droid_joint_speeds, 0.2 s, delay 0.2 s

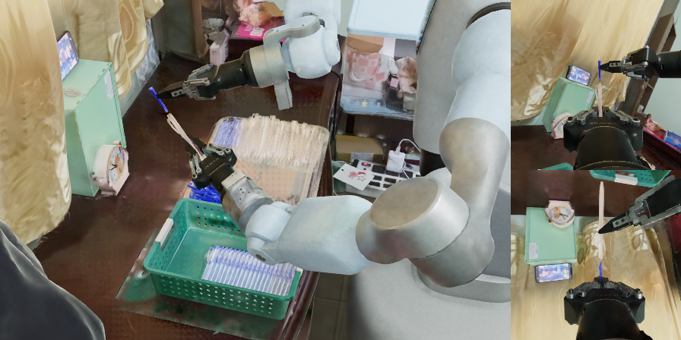R joints 39 85 -79 104 -70 -23 -77, 572 162 329, 93 23 -30, -21 97 10, 3. L joints 3 -17 66 -102 -95 -34 22, 522 168 240, 73 -68 4, -65 -66 38, 9. Camera 183 1083 954, 17 -76 -63, -98 -22 0

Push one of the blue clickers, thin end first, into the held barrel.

[-0.12, -0.03, 0.06, 0.01, -0.11, 0.07, -0.05, 1.00, 0.00, 0.00, 0.00, 0.00, 0.00, 0.00, 0.00, 1.00]
